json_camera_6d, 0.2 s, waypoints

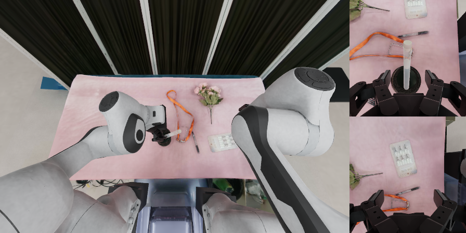R 262 54 566, -1 39 92, -8 92 -39, 85. L -51 63 660, 40 32 86, 7 92 -38, 60. Camera 849, 1 -39 -92
{"right": {"position": [0.262, 0.054, 0.566], "rotation": [0.996, 0.082, -0.021, -0.084, 0.916, -0.392], "gripper": 0.085}, "left": {"position": [-0.051, 0.063, 0.660], "rotation": [0.916, -0.208, -0.343, 0.068, 0.923, -0.378], "gripper": 0.060}}

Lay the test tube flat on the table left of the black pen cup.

{"right": {"position": [0.262, 0.054, 0.566], "rotation": [0.996, 0.082, -0.021, -0.084, 0.916, -0.393], "gripper": 0.085}, "left": {"position": [-0.044, 0.065, 0.667], "rotation": [0.920, -0.198, -0.339, 0.056, 0.921, -0.385], "gripper": 0.060}}
